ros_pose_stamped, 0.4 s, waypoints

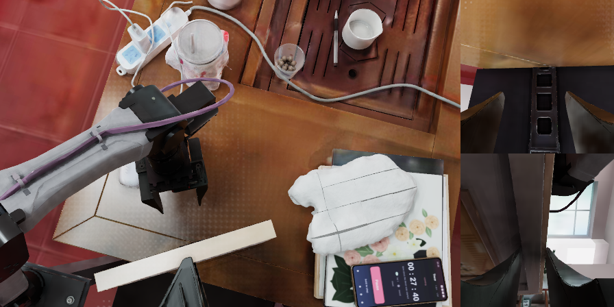R 136 0 244, 86 51 0, 0 0 100, 25. L 230 56 83, -29 -13 -95, 46 -89 -2, 66. Camera 198 -49 833, 19 5 -98, 26 -97 0
right_pose: {position: {x: 0.1358, y: -0.0001, z: 0.2438}, orientation: {x: 0.350, y: 0.615, z: 0.615, w: 0.348}}
right_gripper: {position: 0.0250}
left_pose: {position: {x: 0.2300, y: 0.0562, z: 0.0828}, orientation: {x: 0.959, y: 0.233, z: -0.159, w: 0.030}}
left_gripper: {position: 0.0659}

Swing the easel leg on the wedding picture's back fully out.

right_pose: {position: {x: 0.1378, y: -0.0049, z: 0.2419}, orientation: {x: 0.352, y: 0.615, z: 0.605, w: 0.362}}
right_gripper: {position: 0.0000}
left_pose: {position: {x: 0.2196, y: 0.0367, z: 0.0687}, orientation: {x: 0.950, y: 0.241, z: -0.195, w: 0.041}}
left_gripper: {position: 0.0661}
